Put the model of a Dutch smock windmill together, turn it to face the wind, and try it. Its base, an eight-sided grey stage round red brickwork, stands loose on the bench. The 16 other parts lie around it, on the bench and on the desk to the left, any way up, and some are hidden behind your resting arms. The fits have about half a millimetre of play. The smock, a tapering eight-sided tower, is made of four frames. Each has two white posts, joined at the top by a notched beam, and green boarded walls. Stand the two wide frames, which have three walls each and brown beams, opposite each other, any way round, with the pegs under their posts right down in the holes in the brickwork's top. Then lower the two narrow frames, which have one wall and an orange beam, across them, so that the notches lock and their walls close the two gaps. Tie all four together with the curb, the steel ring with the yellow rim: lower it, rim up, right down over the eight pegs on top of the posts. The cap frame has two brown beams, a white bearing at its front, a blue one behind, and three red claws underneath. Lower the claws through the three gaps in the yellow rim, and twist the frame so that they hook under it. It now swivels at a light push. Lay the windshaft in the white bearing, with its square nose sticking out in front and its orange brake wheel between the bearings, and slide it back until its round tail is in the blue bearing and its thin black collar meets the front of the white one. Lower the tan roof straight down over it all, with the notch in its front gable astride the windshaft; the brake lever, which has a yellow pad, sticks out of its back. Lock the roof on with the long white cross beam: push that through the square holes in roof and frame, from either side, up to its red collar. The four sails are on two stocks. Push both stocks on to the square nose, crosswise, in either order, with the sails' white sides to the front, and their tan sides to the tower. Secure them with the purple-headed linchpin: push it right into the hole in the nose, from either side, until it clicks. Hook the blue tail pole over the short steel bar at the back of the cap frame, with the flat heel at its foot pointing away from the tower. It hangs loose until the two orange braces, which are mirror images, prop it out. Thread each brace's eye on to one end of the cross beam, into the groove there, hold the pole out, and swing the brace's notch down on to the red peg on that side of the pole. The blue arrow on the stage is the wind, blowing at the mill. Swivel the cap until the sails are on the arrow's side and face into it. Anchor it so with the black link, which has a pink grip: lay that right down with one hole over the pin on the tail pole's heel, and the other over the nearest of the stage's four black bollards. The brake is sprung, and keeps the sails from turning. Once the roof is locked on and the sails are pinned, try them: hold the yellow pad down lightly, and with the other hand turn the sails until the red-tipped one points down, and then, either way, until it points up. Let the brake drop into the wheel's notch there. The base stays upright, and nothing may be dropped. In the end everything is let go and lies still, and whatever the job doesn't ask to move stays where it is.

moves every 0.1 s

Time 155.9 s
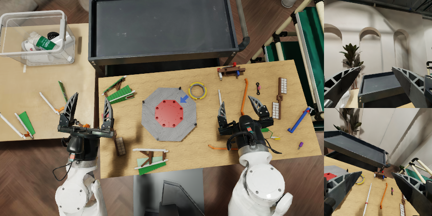C576 R558648290499542591592465517075e554672174 L449627289515479597599507486075e451670154

R499500508499497500500 L500501507496502502500
R497500515497493499500 L499502513493504504500
R498499525495489498500 L498499521490506507500
R497499531494487499500e516493547 L498501527487508509500
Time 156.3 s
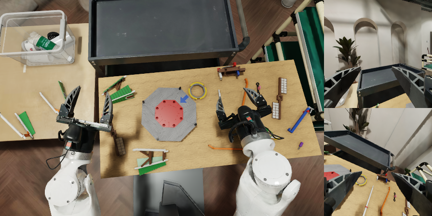C576 R555648297487547587588465532075e562671184 L449629295523494597597509478075e444670163

R498498534493486499500e512489551 L497496528487508510500
R496499534492485499500 L495496528486508510500
R498498531491486498500 L495495527487509510500
R495499527490486499500 L493496527487508510500
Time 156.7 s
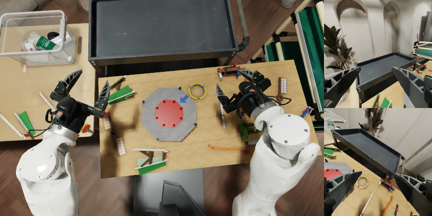C576 R553648310470558576578469554075e571663204 L448631306535520592592514462075e427664182

R493498522489486499500 L490498526485508509500
R494498518487486499500 L487497524485507508500
R493497512487487499500 L481497521485506507500
R494498508486489499500 L480497518484506506500
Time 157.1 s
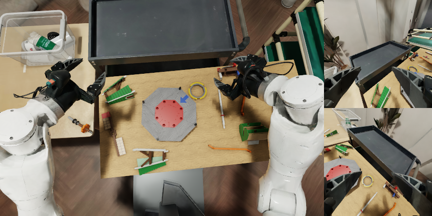C576 R549647316457570556564480574075e584648218 L445633314543545578585510448075e412648198

R493499501484489498500e541447521 L474498514483504505500
R494498497484490498500 L470497511483503503500e463436518
R496497491484493497500 L463498503482501501500
R493497485483493497500 L451495498483497500500
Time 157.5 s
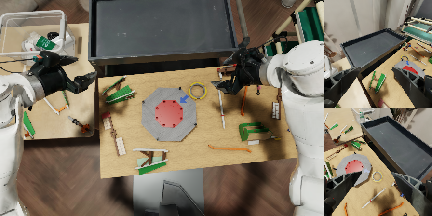C576 R544646313452582531552498586075e597626226 L437637316548565559581494441075e400626204

R496497479482495497500 L453494492485496498500
R497497476482497497500 L457496487487495498500
R500497473483500496500 L463498482488494499500
R503498471483503495500 L466500479489494500500
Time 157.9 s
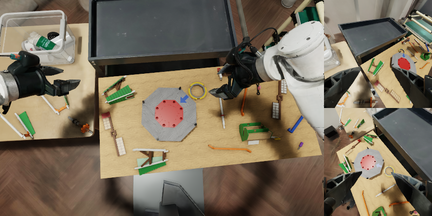C576 R541644303454588508546516587075e602602228 L424641308548576545583478448075e393607201

R512501464482508494500e504411486 L469498478491493502500
R520502461483512493500e500416480 L475499475491493502500
R528504460486516492500e500422472 L480497473494493504500
R531506460489519492500e499431467 L483496473495493505500
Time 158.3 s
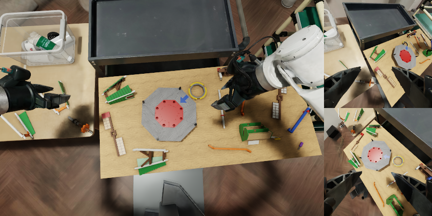C576 R544645291460592497557527577075e603577222 L416648295541584536588474460075e390593193

R532507463494521492500e501444463 L490496472496494506500
R530507467497521492500e504460463 L493496474498494507500
R526508471499518493500 L497496473499495507500
R522508474500517494500 L498498473498495507500e501474477
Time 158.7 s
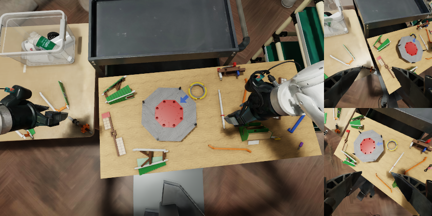C576 R557649279470595505580522556075e605562208 L413653281529591531594480471075e389583184

R521508475501517494500e504482470 L500499473498495507500e502477479
R521507475502517494500e495475471 L500500474498495508500
R513504485501509496500 L502497486500498505500
R511504486500508496500 L502500487500498504500e505483492
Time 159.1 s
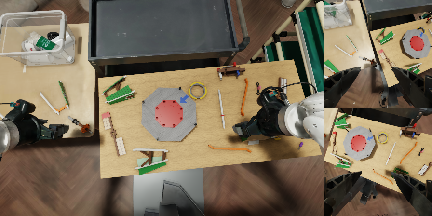C576 R564651272478597512591515539075e605555199 L413655272519594529597487478075e390578177

R513505486501511496500e486479486 L498506481498496505500e508476492
R513505485501510496500e483477487 L498503481497498506500
R509502491501505497500 L499499492499499503500
R506502492500504498500 L499502492499499502500e512476501
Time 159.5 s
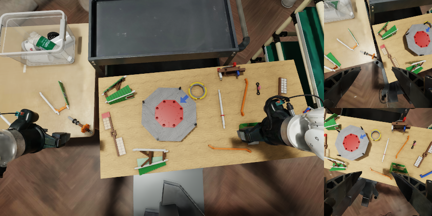C576 R568653267484597516595511528075e601549194 L413657266514595527598491482075e392571175

R507503493501506498500e489488495 L499504490499498503500e516469502
R507503493501506498500e487487495 L497502489498499505500
R506502493500504498500 L497502491498499503500
R505501494500503499500 L498502494499499502500e514479504
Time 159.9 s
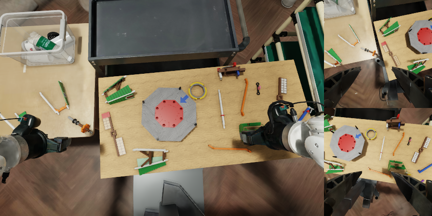C576 R571654265488598518597508521075e597545192 L413658262510596525598494484075e397563175

R504501496500503499500 L499501495e517475506
R504501496500503499500e491493499 L497502492498499503500
R504501496500503499500e491493498 L498502493498498503500
R504502496500503499500 L499503494
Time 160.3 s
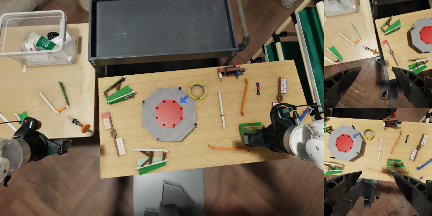C576 R573654263490598519598507517075e595544191 L412659260507597524599496486075e401557177

R502501497 L500502496e509490503
Le508491503
L498500499
hold
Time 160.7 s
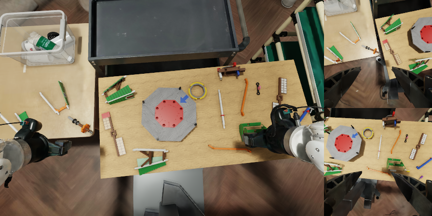C576 R573654263490598519598506516075e595543191 L412659259507597524599497486075e403555178

hold
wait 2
L507503498500499501465
L513506497500499501465
L523510494500499501479
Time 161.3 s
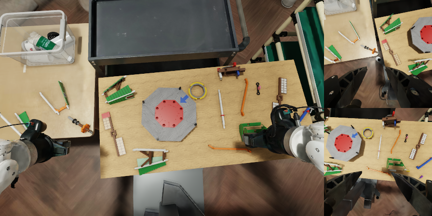C576 R573654263491598519598506516075e595543191 L416661259505597524599498488042e404554179

L528513494500498502500e512491515
L531515491499498502500e514490519
L528515491498498503500
L529515491499498503500
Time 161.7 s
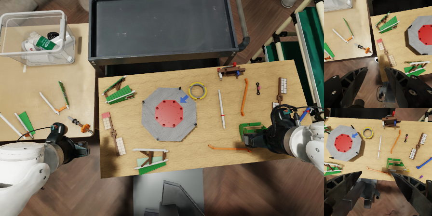C576 R573654263491598519598506516075e595543191 L428666258502597525600500492041e408551186

L529515491499498503500
L530516489498498502500
L529516490499498503500
L529516490499498503500
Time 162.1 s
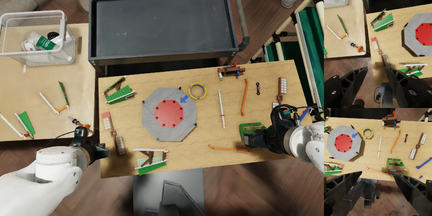C576 R573654263491598519598506516075e595543191 L441671256497597526600504497041e413551196

L529516489498498502500
L528516490498498503500
L528516490499498503500
L529517489499498503500e509517530
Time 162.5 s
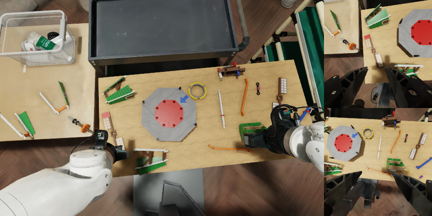C576 R573654263491598519598506516075e595543191 L453677254493596526600507501041e420553208

L529517489498498503500e506522530
L530518489498497501500
L528516491499498502500
L528516490499498503500e513527529
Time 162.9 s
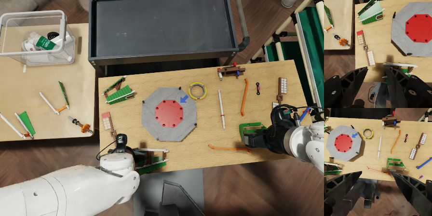C576 R573654263491598519598506516075e595543191 L465682252489596525599510505041e426560220

L529516491499498503500e510533529
L529518489498497502500
L529517490498498502500
L530516491499499502500e519533523
